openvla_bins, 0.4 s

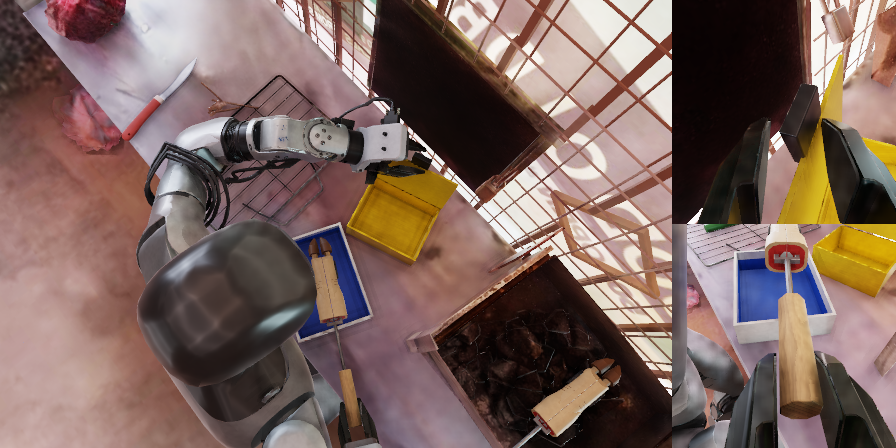R 23 262 693, -19 -77 61, 98 -19 7, 18. L 128 -98 755, 92 12 38, -11 99 -6, 28. Camera 867, 0 -25 -97

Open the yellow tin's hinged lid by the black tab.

119 129 145 117 130 114 0 132 123 131 117 128 118 85
